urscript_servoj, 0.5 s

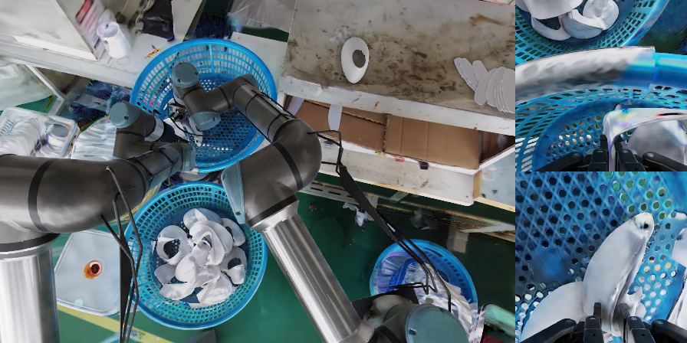R joints 107 -9 39 -133 -83 -18, 827 118 -304, 17 18 -97, -59 81 5, 21. L joints 72 -33 90 -157 -108 20, 691 136 -275, 6 -35 -94, 64 73 -23, 8. Camera 146 -13 779, 34 -7 -94, -23 -97 -1
servoj([1.8618, -0.1603, 0.6875, -2.3166, -1.4453, -0.3113]) # right
rq_move(193) # right
servoj([1.2624, -0.5722, 1.5759, -2.7483, -1.8907, 0.3521]) # left
rq_move(232) # left

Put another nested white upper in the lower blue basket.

servoj([1.8617, -0.1808, 0.6999, -2.3092, -1.4451, -0.3114]) # right
rq_move(255) # right
servoj([1.3201, -0.8556, 1.7080, -2.5783, -1.9012, 0.4120]) # left
rq_move(255) # left
